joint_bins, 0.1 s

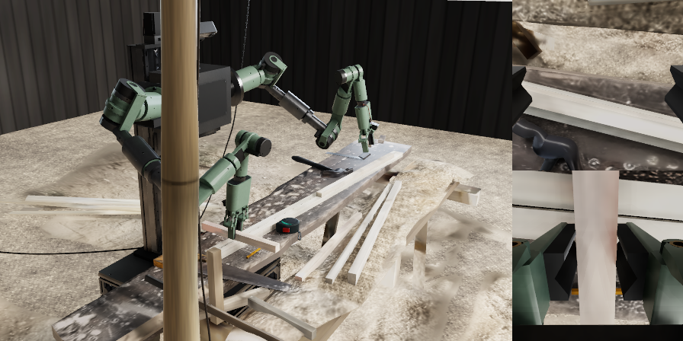R joints 155 -66 -135 -104 81 117 -97, 307 -227 57, -11 0 -99, 1 100 0, 23. L joints 42 70 -89 -109 -31 143 -37, 462 528 175, 19 10 -98, 13 -99 -8, 75. Camera 1229 -1488 845, -52 78 -34, 83 55 0

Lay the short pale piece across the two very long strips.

126 129 128 124 128 128 130 0 128 128 128 128 128 128 128 255
